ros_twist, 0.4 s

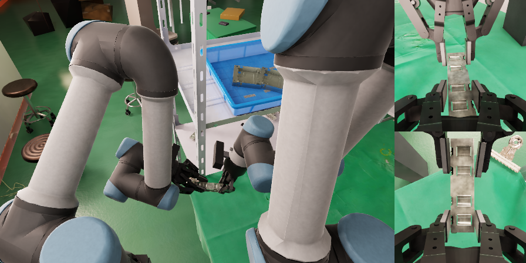R 310 -36 118, 3 28 -96, 99 -12 0, 28. L 319 38 116, -18 -86 -47, -98 20 0, 30. Camera -161 44 798, 74 1 -67, -1 -100 -2

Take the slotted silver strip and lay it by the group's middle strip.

right_twist: {linear: {x: 0.001, y: -0.033, z: 0.000}, angular: {x: 0.01, y: 0.01, z: 0.01}}
right_gripper: {position: 0.000}
left_twist: {linear: {x: 0.003, y: 0.025, z: 0.016}, angular: {x: -0.01, y: 0.01, z: -0.01}}
left_gripper: {position: 0.085}
